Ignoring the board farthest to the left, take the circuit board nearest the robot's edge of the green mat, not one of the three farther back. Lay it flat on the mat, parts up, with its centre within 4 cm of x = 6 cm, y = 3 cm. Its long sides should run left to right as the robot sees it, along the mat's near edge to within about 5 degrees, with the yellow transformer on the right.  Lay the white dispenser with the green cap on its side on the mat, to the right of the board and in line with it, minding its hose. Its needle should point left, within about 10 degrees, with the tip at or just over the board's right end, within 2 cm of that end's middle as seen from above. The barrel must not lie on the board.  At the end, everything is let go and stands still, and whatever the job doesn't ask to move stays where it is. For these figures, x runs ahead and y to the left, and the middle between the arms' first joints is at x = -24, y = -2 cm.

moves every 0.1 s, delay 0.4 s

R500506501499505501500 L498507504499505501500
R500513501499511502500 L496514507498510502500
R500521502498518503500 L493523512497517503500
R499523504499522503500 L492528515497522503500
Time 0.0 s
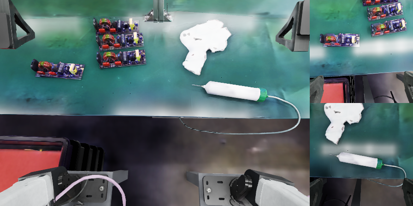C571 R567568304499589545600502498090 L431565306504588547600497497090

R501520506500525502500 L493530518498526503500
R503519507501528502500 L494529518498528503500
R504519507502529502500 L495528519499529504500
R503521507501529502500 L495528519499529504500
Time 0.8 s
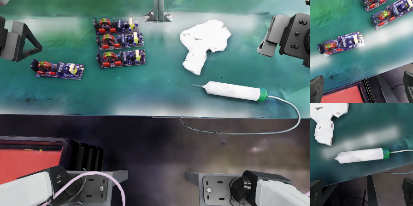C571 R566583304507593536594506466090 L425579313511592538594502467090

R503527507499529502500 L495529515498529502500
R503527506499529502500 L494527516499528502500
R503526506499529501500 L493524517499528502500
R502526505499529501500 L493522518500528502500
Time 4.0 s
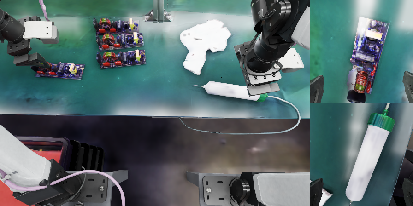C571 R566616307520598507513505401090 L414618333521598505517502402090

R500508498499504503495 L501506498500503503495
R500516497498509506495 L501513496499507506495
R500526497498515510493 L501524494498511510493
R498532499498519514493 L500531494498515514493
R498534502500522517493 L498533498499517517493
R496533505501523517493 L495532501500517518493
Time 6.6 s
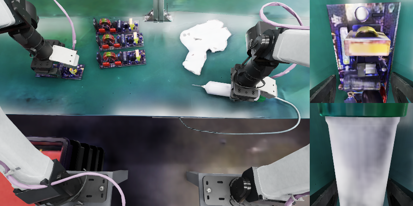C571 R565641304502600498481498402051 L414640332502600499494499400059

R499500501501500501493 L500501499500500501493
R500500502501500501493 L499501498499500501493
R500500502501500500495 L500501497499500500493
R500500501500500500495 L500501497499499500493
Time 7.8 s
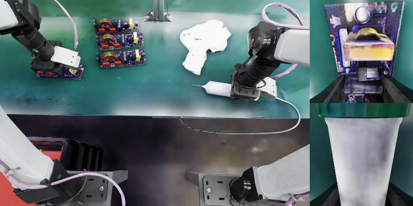C571 R565642305500600498480498402041 L414641332500600500492500400040

R496481501501499500500 L530461473
R496482501 L522462487503498500500
R494480502501498500500 L523468492505497500500
R492477503502497500500 L528475491504496500500
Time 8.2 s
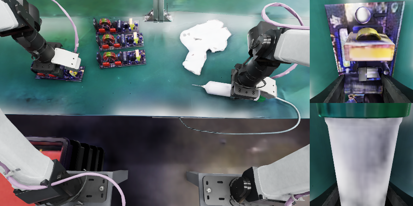C571 R565641305499600498480498402041 L416640328500600497492497400040

R489475504503497499500 L537479486503496500500
R490476503503497499500 L530479493505497500500
R488477503503497499500 L529479496506496500500
R488478503503497499500 L531481496506495500500
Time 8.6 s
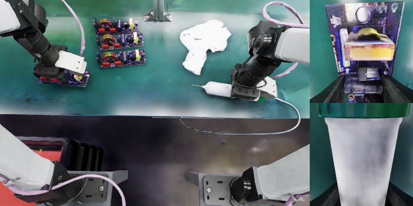C571 R564641304498600496480496402041 L424634321500600495492495400040

R486478503503496499500 L537483495505494500500
R489479503503497499500 L532484500506495500500
R488480503503498499500 L532485502507495499500
R487481503503498499500 L533487501506494499500
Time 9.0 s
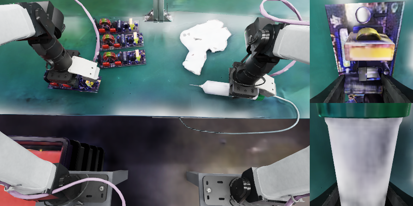C571 R561638304498600496483496402041 L435632315499600494491494401040

R485481503503497499500 L540488501506494499500
R488481503504497500500 L533487504507495499500
R488482504504498500500 L533488505507494498500
R487483503504498500500 L535489506507494498500
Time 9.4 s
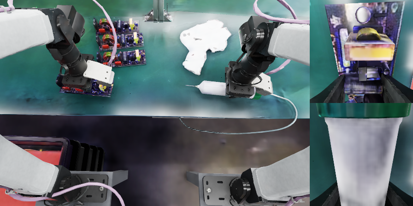C571 R558637304499600496486496401041 L446632311499600493492493401040

R484484503503497499500 L542490506507494498500
R486484503503497499500 L536490507506495498500
R487485503503498499500 L535493508506494498500
R488486503503498500500 L537496510505494497500
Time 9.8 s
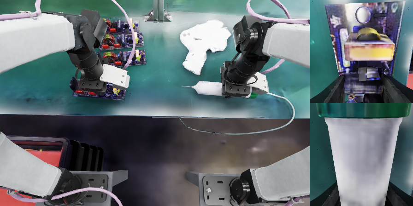C571 R555637304499600496489496401041 L458633309498600493494493400040

R487487503503497500500 L542498512505494497500
R488488503503497500500 L539496513505495497500
R489489503503498500500 L534494515506495497500
R490490504503498500500 L529493515506494496500
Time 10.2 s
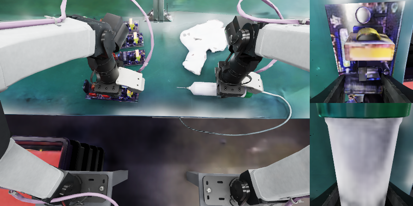C571 R551637304499600496492496400041 L468633307497600494494494400040

R490490504503499500500 L527494514505495496500
R491491504503499500500 L525494513505496496500
R492491504503499500500 L523493514505497496500
R493491504503499500500 L520492514505497496500
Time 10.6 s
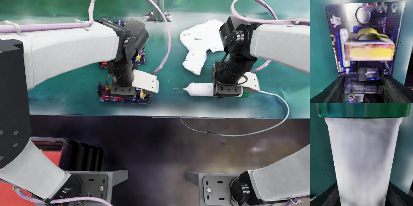C571 R549637304499600496494496400041 L478636306496600494496494400040

R493492504503499500500 L519491514505497496500
R493492503503499500500 L519492514504497496500
R493492503 L519492513504498496500
R493493502 L519492513504498496500
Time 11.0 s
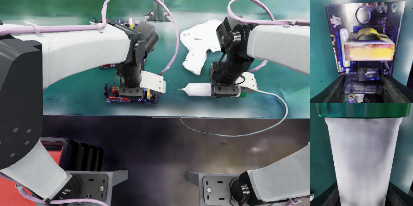C571 R547637304499600496495496400041 L482637306496600495497495400040

R494493502 L516491512504498496500
R495493502 L514490512504498496500
R496493501 L512490512504498496500
R496493501 L512489512504499496500
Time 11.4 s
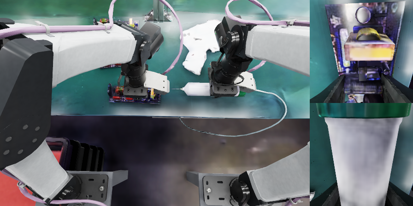C571 R546637305499600497496497400041 L485638306496600495498495400040

R496493501 L512489512504499496500
R497493501 L511490512504499496500
R498493501 L509491510503499497500
R500493501 L506495505502499498500
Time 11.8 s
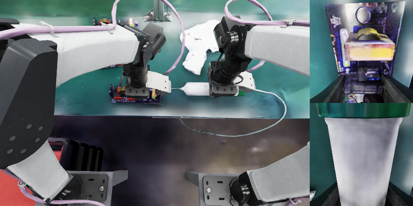C571 R546637305499600497496497400041 L486638306496600495499495400040

R500493501 L503497502
R500495501 L502499500
R500497501
hold
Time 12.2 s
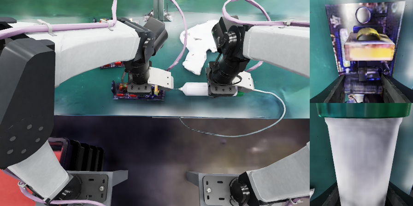C571 R545637305499600498496498400041 L488636309498600498499498400040

hold
hold
hold
hold
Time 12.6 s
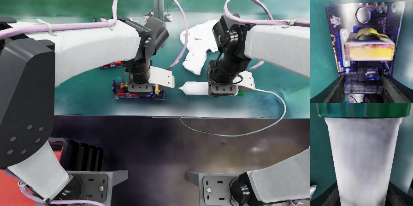C571 R545635305499600498496498400041 L488636309499600498500498400040

hold
R497505500 L500503501
R494509499 L501506502
R492512499 L501509502
R494513499 L500509501
R498516498 L499511499
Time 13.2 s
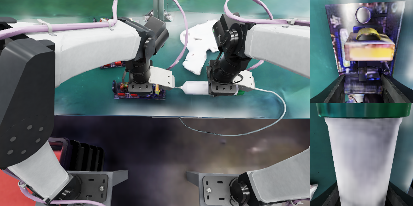C571 R545635305499600499496499400041 L489636309499600498500498400040

R501518496 L498512498
R502521495497500499500 L498513498
R502522493496500499500 L497513497
R502522493497500499500 L496513496
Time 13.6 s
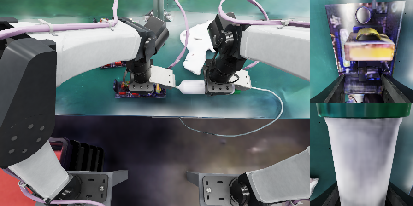C571 R542635306498600501497501400041 L489637311500600500500500400040

R502520493497500499500 L496512495
R502517494497500499500 L495511494
R502515494497500499500 L495511493497500502500
R502514494497500499500 L494510493497500502500
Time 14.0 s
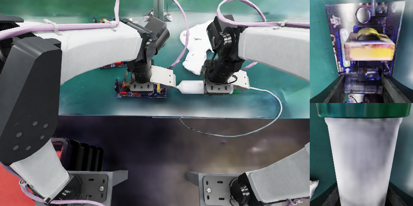C571 R542637307498600501497501400041 L490638312501600501500501400040

R502514494497500499500 L495510493497500502500
R502514493497500499500 L495510493497500502500
R502512493497500499500 L495509494497500502500
R502507496 L497505496
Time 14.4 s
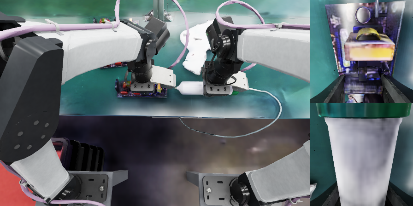C571 R542638306498600501497501400041 L490638312501600501500501400040

R501502499 L498501499
hold
R500500501500500500520 L499500500500500500520
R500500501500500500520 L499500500500500500520
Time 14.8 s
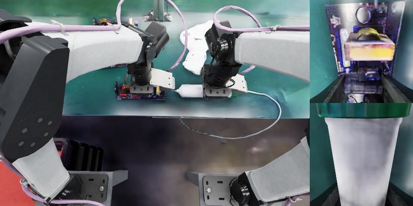C571 R542641305499600499497499400041 L489641310499600499500499400040

R500500500500500500512 L499500500500500500512
hold
hold
hold
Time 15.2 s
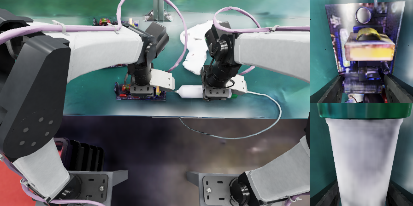C571 R542641305499600499497499400060 L489641310499600499500499400058

R500487499 L500487500
R501475499 L500475500
R501452500500500496500 L501453500500500496500
R501432501501500493500 L502433502501500492500
R501427498500500490500 L504425503502500488500
R504432491498501488500 L502428501501501488500
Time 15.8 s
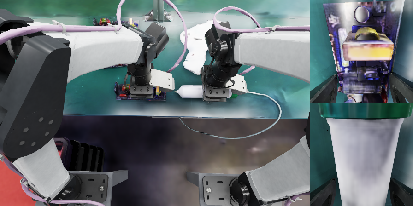C571 R543641305499600498497498400060 L489641310499600498500498400058

R507459484495501490500 L500454496499501492500
R509479482494502493500 L500476494497502496500
R508492484495502495500 L500490494497502498500
R505493490497501497500 L500492497
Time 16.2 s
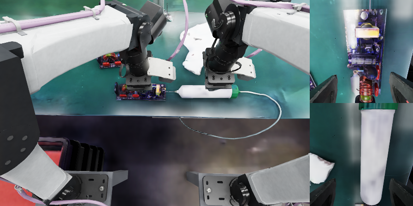C571 R541622309504600504498504400060 L490624311506600500500500400058

R504493494 L501491501
R502493496 L501492502
R501494498 L502492503
R500494500 L502493503
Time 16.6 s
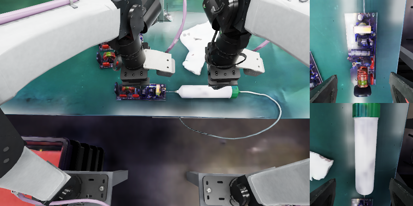C571 R542616306510599499497499400060 L489617310510599498500498400058

R500495501 L501495501
R500497501 L500497501
L500498500
hold
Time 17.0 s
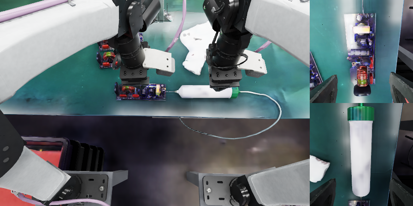C571 R543616305512599497497498400060 L489616310511599497499497400058

hold
hold
hold
hold
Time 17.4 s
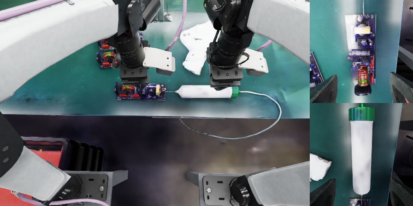C571 R543614305512599498497499400060 L490616310511599498499498400058

hold
hold
hold
hold
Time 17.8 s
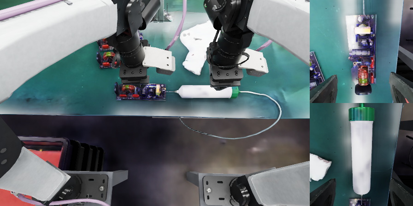C571 R543614305512599498497499400060 L490615310512599498499498400058

hold
hold
hold
hold
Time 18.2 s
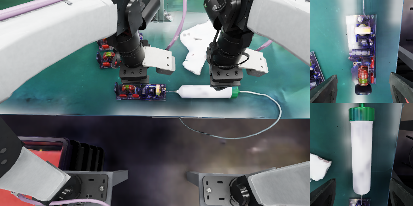C571 R543614305512599498497499400060 L490615310512599498499498400058

hold
hold
hold
hold
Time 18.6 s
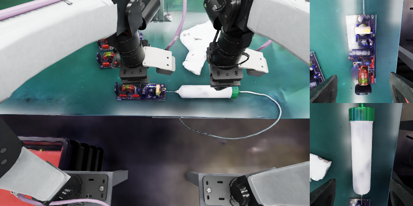C571 R543614305512599498497499400060 L490615310512599498499498400058

done
